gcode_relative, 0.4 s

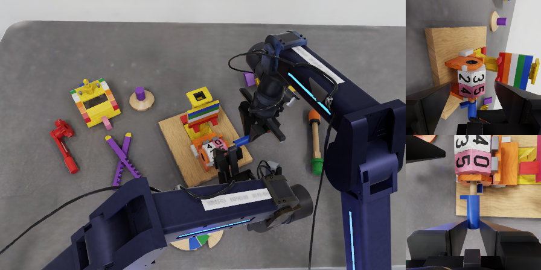R 381 -127 66, -23 17 -96, 89 43 -13, 17. L 299 -51 83, 79 37 -49, 44 20 87, 61. Camera 8 -2 700, 51 -2 -86, 0 -100 2

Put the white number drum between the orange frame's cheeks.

T1 G91 G1 X-3.9 Y8.9 Z0.2 A0.3 B-0.1 C0.0 S0.0
T2 G91 G1 X0.6 Y24.5 Z37.8 A-4.7 B1.4 C2.4 S62.5
